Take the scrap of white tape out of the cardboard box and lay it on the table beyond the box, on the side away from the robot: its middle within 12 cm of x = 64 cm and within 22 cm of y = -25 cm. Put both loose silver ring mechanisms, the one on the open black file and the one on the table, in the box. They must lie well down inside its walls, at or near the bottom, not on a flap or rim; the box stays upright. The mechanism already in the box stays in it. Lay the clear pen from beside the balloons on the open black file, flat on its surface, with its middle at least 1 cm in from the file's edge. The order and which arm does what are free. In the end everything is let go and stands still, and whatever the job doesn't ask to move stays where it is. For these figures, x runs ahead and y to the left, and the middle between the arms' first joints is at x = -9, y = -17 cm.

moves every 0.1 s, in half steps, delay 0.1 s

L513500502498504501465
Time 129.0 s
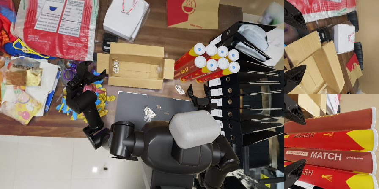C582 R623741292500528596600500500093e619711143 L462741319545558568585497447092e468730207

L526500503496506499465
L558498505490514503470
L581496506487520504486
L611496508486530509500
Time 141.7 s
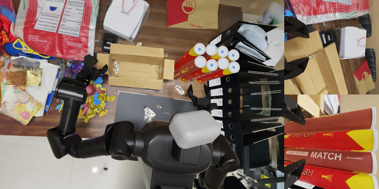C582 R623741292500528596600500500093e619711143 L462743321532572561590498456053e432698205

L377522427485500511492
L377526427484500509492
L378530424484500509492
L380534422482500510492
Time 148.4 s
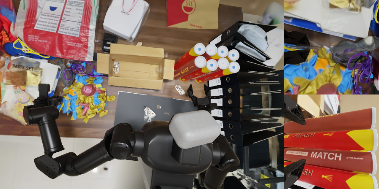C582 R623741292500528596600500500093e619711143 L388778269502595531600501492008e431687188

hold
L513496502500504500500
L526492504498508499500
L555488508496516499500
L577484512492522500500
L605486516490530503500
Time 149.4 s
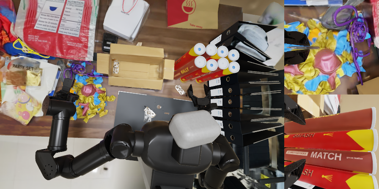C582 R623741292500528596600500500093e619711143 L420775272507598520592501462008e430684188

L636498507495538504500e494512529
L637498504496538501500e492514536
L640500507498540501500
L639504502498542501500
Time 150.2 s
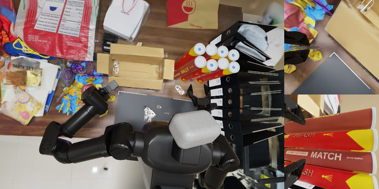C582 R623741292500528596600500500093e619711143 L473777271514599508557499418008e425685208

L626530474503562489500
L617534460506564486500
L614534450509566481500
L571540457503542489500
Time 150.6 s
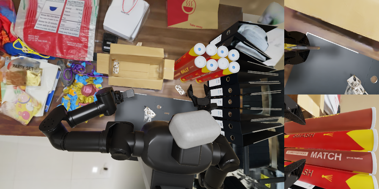C582 R623741292500528596600500500093e619711143 L496782267525597505522499402008e424681223

L534544473499518496500
L517538495
L511532495
L506522498
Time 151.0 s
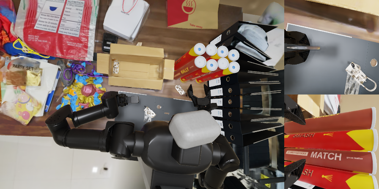C582 R623741292500528596600500500093e619711143 L506789262530595501502500400008e426687225

L504512501
L503504503499500498518
L501502504500500500518
L497500505502500499515
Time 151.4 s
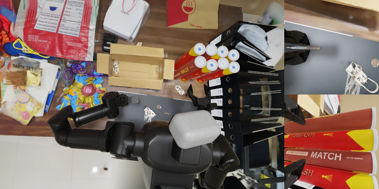C582 R623741292500528596600500500093e619711143 L507792261531595500502500400010e427689225

L499500504502500499506
hold
hold
hold
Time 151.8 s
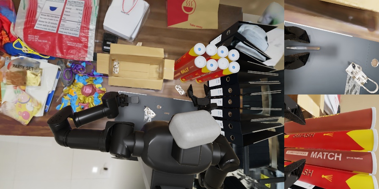C582 R623741292500528596600500500093e619711143 L507792262531595501502500400025e427689225

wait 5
L498492501
L496486499
L489466499
L483450499
L517444495497504497500
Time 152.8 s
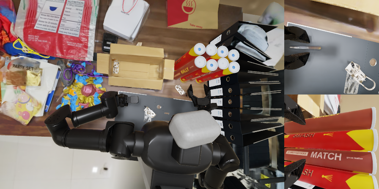C582 R623741292500528596600500500093e619711143 L505788261531595500503500400025e426686226

L557448482494504494500
L598454472493514490500
L618458468490526486500
L617466464491542486538
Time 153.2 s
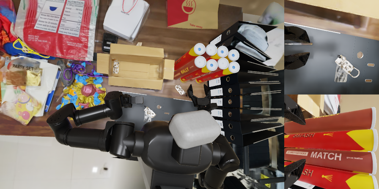C582 R623741292500528596600500500093e619711143 L514780258533594495498495400025e427689227

L602472465496552487538
L581478465498560486530
L568482469502564485512
L545488476504556486500
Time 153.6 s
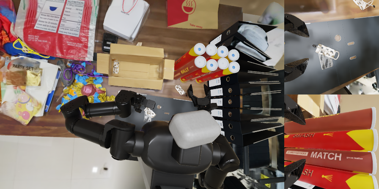C582 R623741292500528596600500500093e619711143 L534773251537590478463493407061e436699239

L531490480505548488500
L517494488504532493500
L513496494501520496500
L507498496499510498500
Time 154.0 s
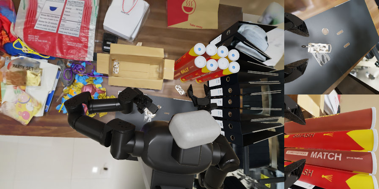C582 R623741292500528596600500500093e619711143 L541771247535588468434499425063e439700244

hold
hold
hold
L505510494
L507522489499498498500
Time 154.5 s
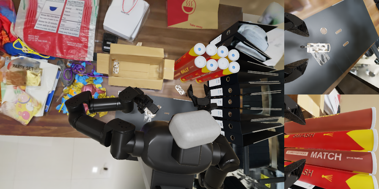C582 R623741292500528596600500500093e619711143 L542771246535588467431500428063e440701245

L516546478
L522564470500498500500
L527570465
L526568463
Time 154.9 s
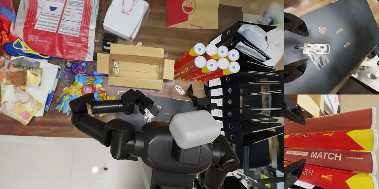C582 R623741292500528596600500500093e619711143 L546780244536588468432501427063e443706243

L520554471
L516540476
L509524487
L505514490
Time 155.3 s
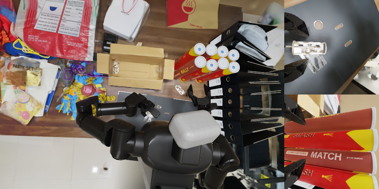C582 R623741292500528596600500500093e619711143 L550790239536588468432501427063e447712241

L503506495
L501502496
hold
hold
L501500498498500501460
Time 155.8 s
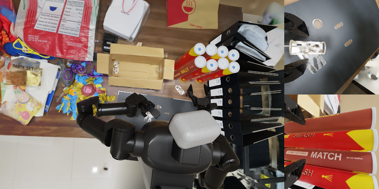C582 R623741292500528596600500500093e619711143 L550791239536588467432501427063e448712241

L501500498498500501460
L500500500500498500460
L500500500500498500460
L499500498500500500460
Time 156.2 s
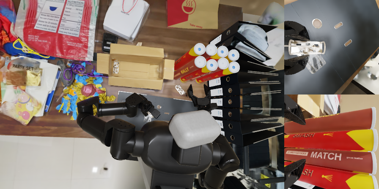C582 R623741292500528596600500500093e619711143 L550791238536588467432500427041e448712241

L500500500500500500460
L497494503
L495488504
L490476509
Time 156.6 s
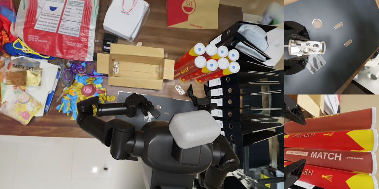C582 R623741292500528596600500500093e619711143 L550791238536588467432500427042e447712241

L485466513
L470434559499490504490
L456404601499480511490
L455398627505476511490
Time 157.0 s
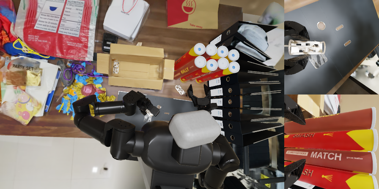C582 R623741292500528596600500500093e619711143 L546784241535587465433497426042e445709242

L458402615506478506490
L455410612506478506490
L452414617506476506490
L451422620508474506490
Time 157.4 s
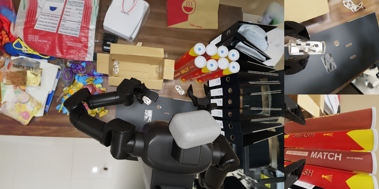C582 R623741292500528596600500500093e619711143 L536763266533590473448493415042e440699248

L446428625507472504490
L445440628505470503490
L443450635507468502490
L438470632507466502490
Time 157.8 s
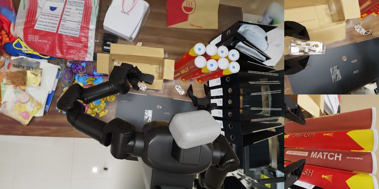C582 R623741292500528596600500500093e619711143 L525750290535592482465495406042e438693251

L433484629506464500490
L438504613504468501490
L443514599505472503490
L462516568505482503490
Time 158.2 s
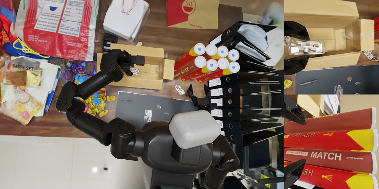C582 R623741292500528596600500500093e619711143 L513749313536593494488498401042e438692253

L474510546504488501490
L489504520502494499490
L496500507
hold
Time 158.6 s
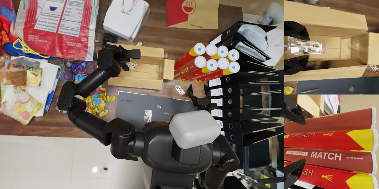C582 R623741292500528596600500500093e619711143 L508751321536593498495500400042e439692254

hold
L501514502
L501530502
L499564498
L501590496
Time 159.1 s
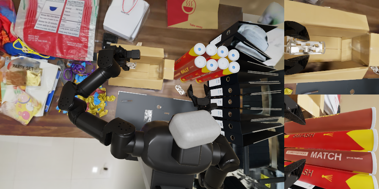C582 R623741292500528596600500500093e619711143 L508755322536593499495501400042e440694253

L500610492
L500612492
L500602492
L500592492
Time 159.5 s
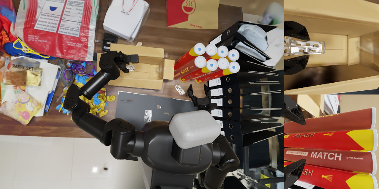C582 R623741292500528596600500500093e619711143 L508775322536593499495501400042e443701251

L498570494
L498552494
L499528498
L501516498
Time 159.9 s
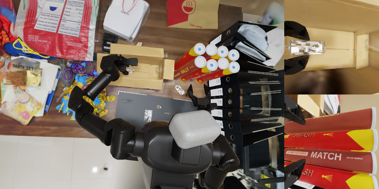C582 R623741292500528596600500500093e619711143 L508787322536593499495500400042e446705250

L502508499500500500514
L499504498500500500514
L499502498500502500512
L499502498500502500506
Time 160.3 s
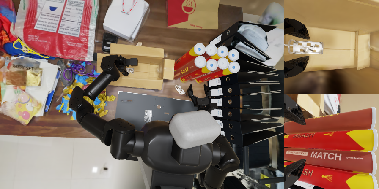C582 R623741292500528596600500500093e619711143 L508789322536593499495500400051e447706250

hold
hold
hold
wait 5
R501502498498494499472 L500494500
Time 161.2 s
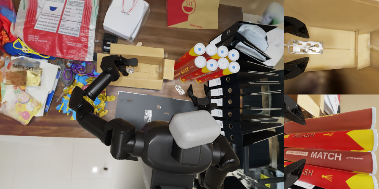C582 R623741292500528596600500500093e620711143 L508789322536593499495500400054e446706250

R501502496497486497472 L498488501
R500500487493472490476e581472498 L496470499
R500504479486462483490e603460502 L494454502
R495504470480452475500 L490430503
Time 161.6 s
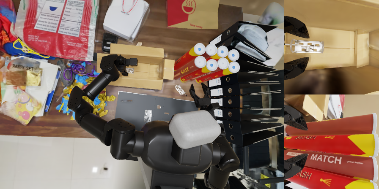C582 R622741291490531595599498511066e627709143 L508787321536593498495500400054e446705250

R488502466479446471500 L489414504
R483496465478444469500 L476402516506480498500
R481498464474446468500 L465400521510462497500
R477488465472446465500 L452414515508452493500
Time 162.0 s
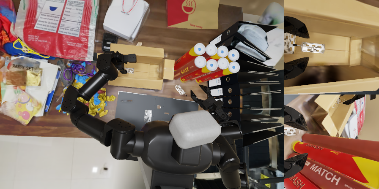C582 R619743284464550579586486548065e649699147 L505771322536593501500501400054e441699249

R474480468474446462500 L448428508507446488500
R468462476477452465500 L438444496505448488500
R465450481478458469500 L436450488505452488500
R459436488483470480500 L431454479506452486500
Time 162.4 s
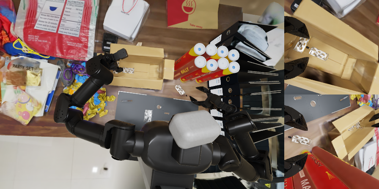C582 R613740274455576546556484581065e673686168 L492755323539590521540504408054e434697238

R455434491488482489500 L429456472508452485500
R457440488491492497500e535414588 L419456462509452483500
R463446482491496499500e526390563 L414452457513450481500
R466456479491498499500 L408452453518450482500
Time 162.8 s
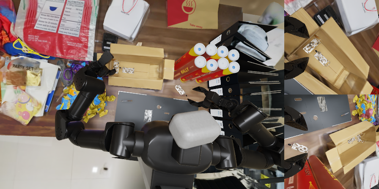C582 R602729270454583531545492589065e683671190 L478746318539584539568502427054e436704220

R465464473492498500500 L411452450519452481500
R470476470489498497500e494392529 L423462453516460485500
R468480470490498495500 L435468459514466490500
R481496479490500488500 L458478471508476493500
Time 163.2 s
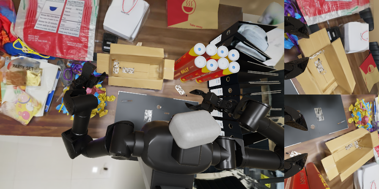C582 R594722263453585524544498590065e683648198 L462738309533574559587501451054e445713201

R488506483490500486500 L473486479505484496500
R511528501489508478500 L488494489503492497500
R526544517492516473500 L494498495
R549574529492528473500
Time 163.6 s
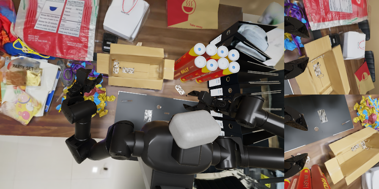C582 R593723262462590520546500589065e677629207 L457735306529571565591500459054e450716195

R561594536490538476500
R570614529489544485500
R570622525493546492500
R570626516494540502500
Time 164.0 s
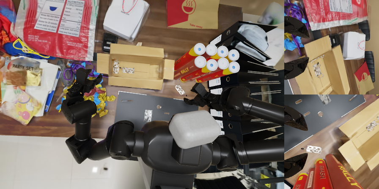C582 R605742271484596525569493572065e671625224 L457735306529570565592500460054e450716195

R566622517496532507500
R555604517499520511500
R546586515499508511500
R531556507499502509500
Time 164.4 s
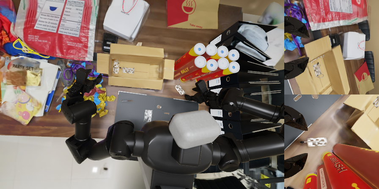C582 R617764277483595528581497558065e676639226 L457735306529570565592500460054e450716195

R522536504500498506500
R508516500
R506508498
hold
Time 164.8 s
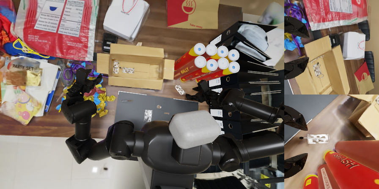C582 R621770278480594528581500559065e678644225 L457735306529570565592500460054e450716195

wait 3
R494510500505500503500
R489520499511498507500
R483540493512496511500
R479550492512496513500
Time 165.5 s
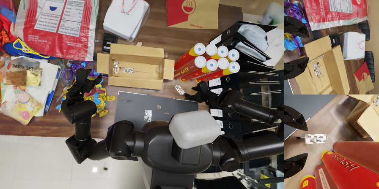C582 R619772279476591533580499560065e679647224 L457735305529570565592500460054e450716195

R484554496506498506500
R487554504
R483552520
R481556520
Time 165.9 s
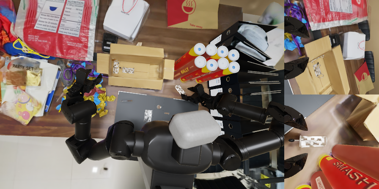C582 R616782280471588537579500561065e678655228 L457735305529570565592500460054e450716195

R484548515
R488538510
R492524509
R495514506
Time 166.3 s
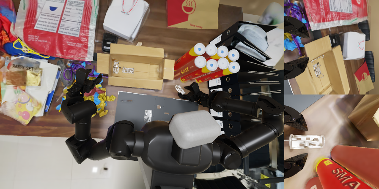C582 R613791283472589536579500561065e674661236 L457735305529570565592500460054e450716195

R497506505
hold
hold
hold
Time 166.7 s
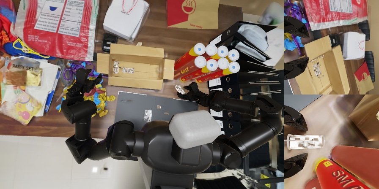C582 R613792284472589536579500561065e673662237 L457735305529570565592500460054e450716195

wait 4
R500500500501500502460
R500500500501500502460
R501500498500500500460
R501500498500500500460
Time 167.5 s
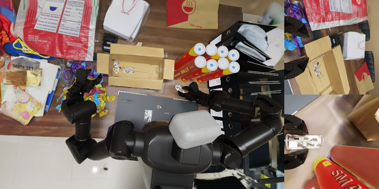C582 R612792284471588537579500561042e673662237 L457735305529570565592500460054e450716195

R501500498500500500460
R501500498500500500460
R503494495
R504488493
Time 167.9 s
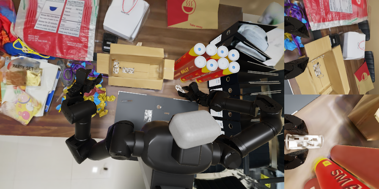C582 R612792284471588537579500561042e674662236 L457735305529570565592500460054e450716195

R507478489
R510470491
R511412474514512510490
R512364459523524522490
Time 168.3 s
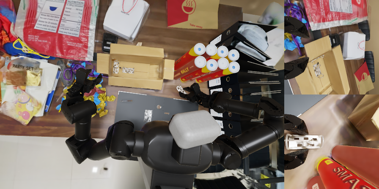C582 R614786282471587539580500560042e676660230 L457735305529570565592500460054e450716195

R500402466517518520490
R469424501512502507490
R466420511508488493490
R455398516504464486490e499462504
